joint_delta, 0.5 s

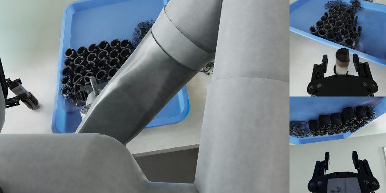R joints 107 8 -129 -129 -51 40 62, 351 62 139, 71 36 -61, -35 93 13, 47. L joints 1 86 43 -88 -70 -30 -45, 370 319 94, 55 -77 -32, -81 -59 4, 53. Camera -16 -192 703, 50 20 -84, 9 -98 -18

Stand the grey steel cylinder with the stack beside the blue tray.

R500500500500500500500501 L532598536494396418446501
